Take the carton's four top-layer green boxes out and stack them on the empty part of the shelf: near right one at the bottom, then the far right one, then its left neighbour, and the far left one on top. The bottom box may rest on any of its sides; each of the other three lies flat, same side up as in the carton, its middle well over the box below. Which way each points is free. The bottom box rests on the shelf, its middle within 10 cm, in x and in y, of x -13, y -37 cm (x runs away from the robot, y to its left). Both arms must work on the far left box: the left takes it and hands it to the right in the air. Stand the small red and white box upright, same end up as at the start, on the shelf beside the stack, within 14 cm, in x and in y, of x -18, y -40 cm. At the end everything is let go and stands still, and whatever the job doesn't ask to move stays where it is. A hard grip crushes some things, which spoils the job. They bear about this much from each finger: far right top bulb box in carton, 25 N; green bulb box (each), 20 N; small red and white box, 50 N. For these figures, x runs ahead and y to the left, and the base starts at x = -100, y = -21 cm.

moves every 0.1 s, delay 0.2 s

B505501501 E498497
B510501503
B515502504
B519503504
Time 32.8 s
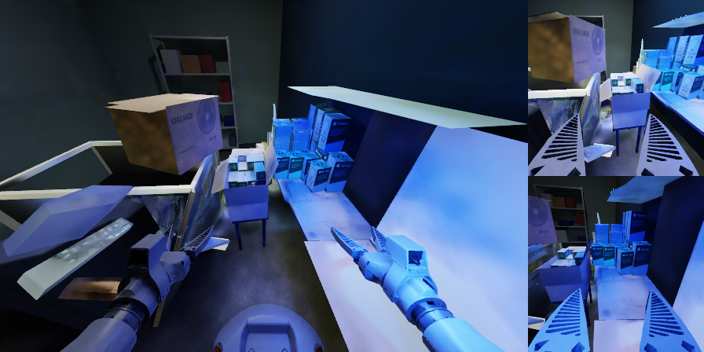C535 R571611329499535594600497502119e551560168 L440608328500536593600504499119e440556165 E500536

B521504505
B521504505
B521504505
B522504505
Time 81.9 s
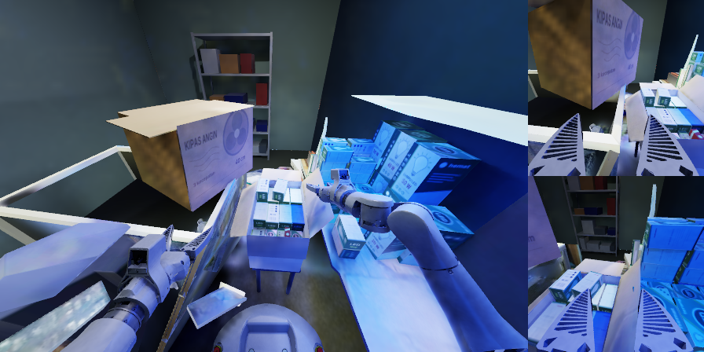C535 R563617392491547588599500511091e590604246 L441609327501536593600504498119e439558165 E500536

R481497524
R478495528500499500500
R486494520e494496522
R487494521
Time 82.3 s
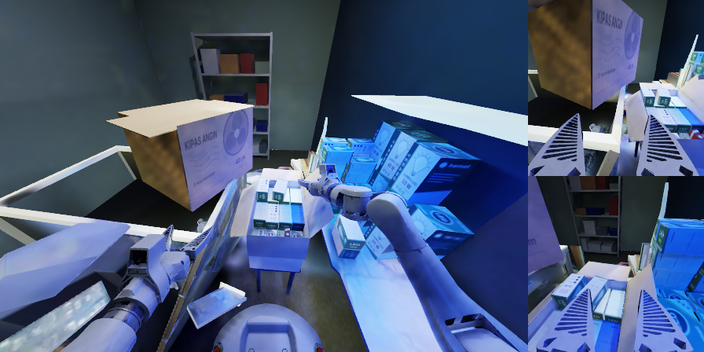C535 R554617400490547588599500512091e585604255 L441609327501536593600504498119e439558165 E500536

R479497524
R477495529
R486494521
R487497522
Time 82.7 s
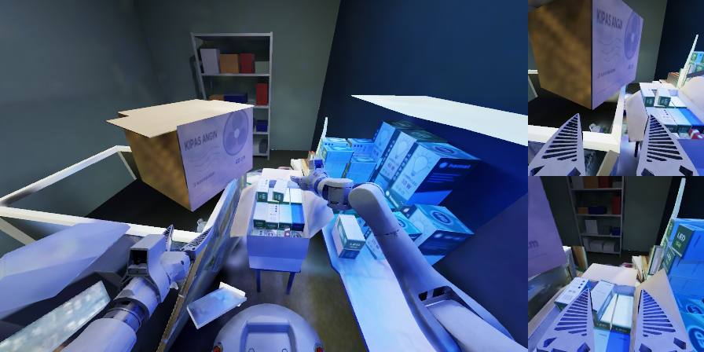C535 R546618409489547587599500513091e581603264 L441609327501536593600504498119e439558165 E500536

R483504526499503499500
R480504529499504500500
R486499522
R490505521499504500500
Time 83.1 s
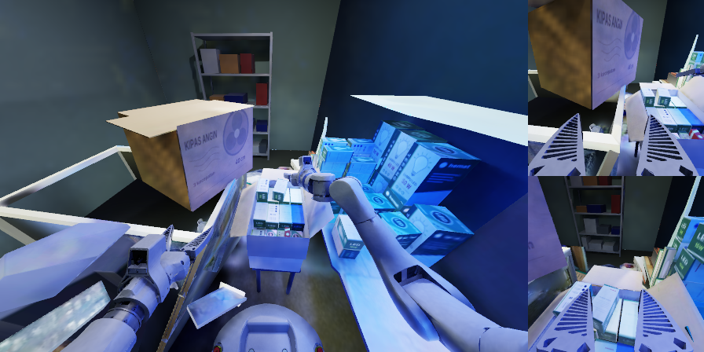C535 R539620418491548587599499510091e574601272 L441609327501536593600504498119e439558165 E500536

R489514525498507500500
R486516527498508501500
R490508519499506500500
R494512517498507500500
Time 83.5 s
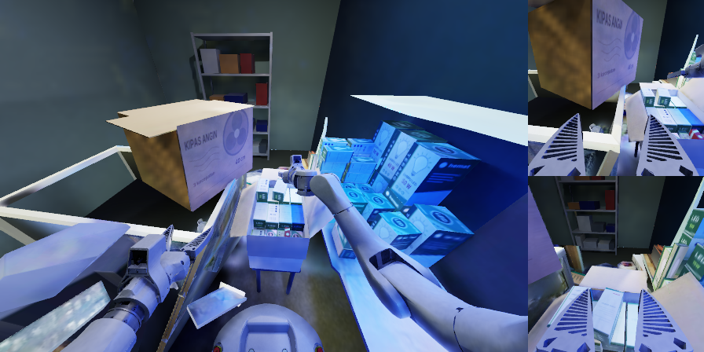C535 R534626427497550586600500503091e564598279 L441609327501536593600504498119e439558165 E500536

R497521520497510500500
R496525522497512501500
R497523519497510501500e462478516
R498520514498508500500e469479513
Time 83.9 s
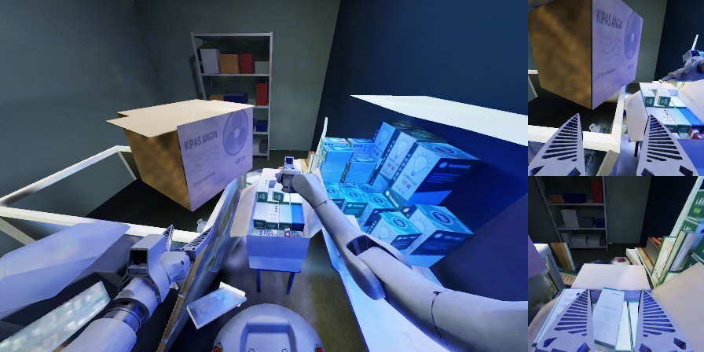C535 R532635434508554584600500491091e553593285 L441609327501536593600504498119e439558165 E500536

R495519509498506501500
R499513509499506500500
R501508508499505500500
R500505506
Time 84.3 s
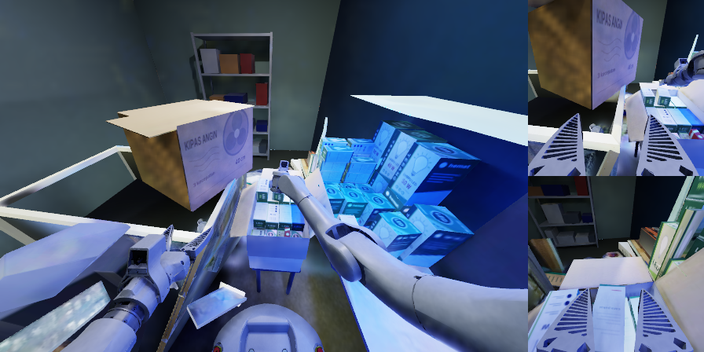C535 R532645439517557581598500480091e543586290 L441609327501536593600504498119e439558165 E500536

R502504505
R502504503
R502503503
R501502503
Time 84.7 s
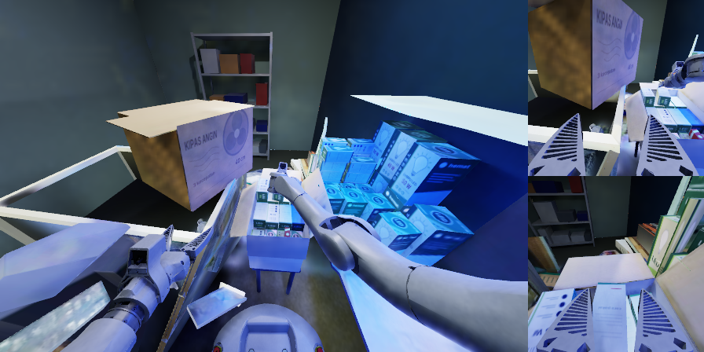C535 R532649441519557580597500476091e539582293 L441609327501536593600504498119e439558165 E500536

R501501503
R500502503
R500502503
R500500502
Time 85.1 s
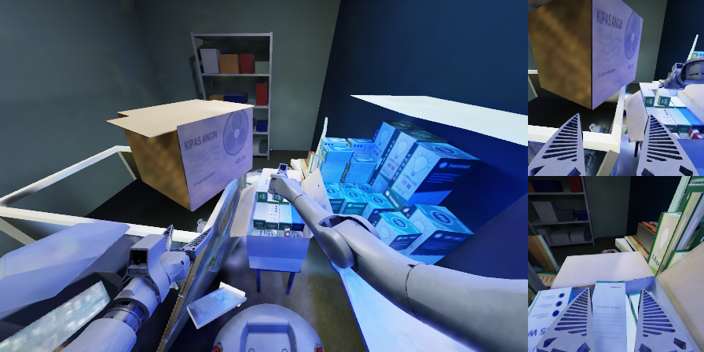C535 R533651441519557580597500476091e539581294 L441609327501536593600504498119e439558165 E500536

R500497502
R500497502
R500497502
R500496501
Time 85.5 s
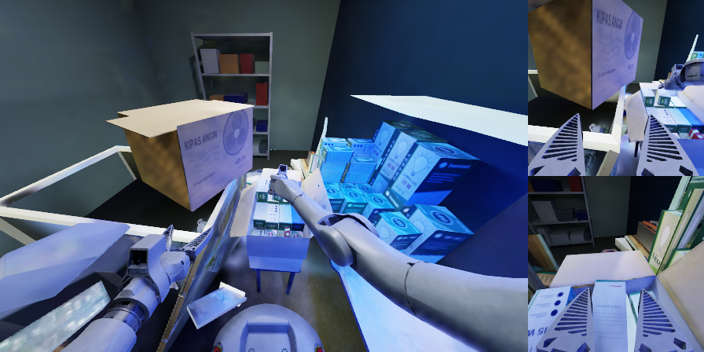C535 R533653442519557580597500476091e539580295 L441609327501536593600504498119e439558165 E500536

R500496501
hold
hold
hold
